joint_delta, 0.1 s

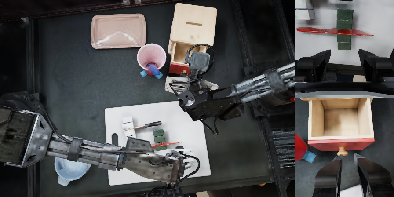R joints 10 11 27 -36 76 133, 72 -162 91, 62 -19 -76, -29 -96 0, 20. L joints -20 40 -33 0 81 65, -182 -41 92, 0 -1 -100, 9 -100 1, 61. Camera -111 -7 714, 19 -1 -98, -12 -99 -1

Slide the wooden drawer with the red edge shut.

R470485521486481484499 L500504523500470500501
